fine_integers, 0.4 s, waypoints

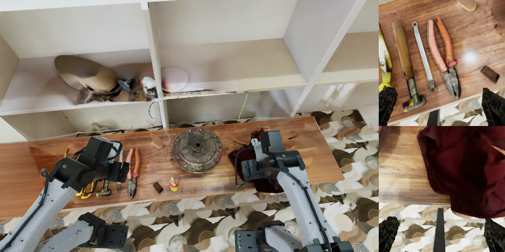R 223 -277 145, 29 5 -96, 17 -99 0, 93. L 204 243 175, 45 -8 -89, -18 -98 -1, 93. Camera -128 -43 963, 55 2 -83, 4 -100 -1
22283,-27672,14478,-30680,-2645,-4586,9262,20418,24314,17496,30040,-2775,7305,9324

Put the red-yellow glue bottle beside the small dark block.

done
